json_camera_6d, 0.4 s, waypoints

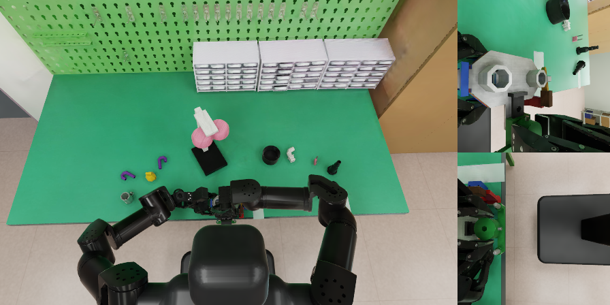R -11 260 1153, 0 45 89, -100 2 -1, 34. L -43 237 1249, 82 23 52, 3 90 -44, 56. Camera 1248, 0 -45 -89
{"right": {"position": [-0.011, 0.260, 1.153], "rotation": [0.022, 0.895, -0.446, -1.000, 0.019, -0.011], "gripper": 0.034}, "left": {"position": [-0.043, 0.237, 1.249], "rotation": [0.570, -0.377, -0.730, 0.028, 0.897, -0.442], "gripper": 0.056}}

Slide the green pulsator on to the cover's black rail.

{"right": {"position": [-0.011, 0.254, 1.156], "rotation": [0.018, 0.897, -0.442, -1.000, 0.015, -0.012], "gripper": 0.021}, "left": {"position": [-0.043, 0.237, 1.249], "rotation": [0.570, -0.377, -0.730, 0.027, 0.897, -0.442], "gripper": 0.043}}
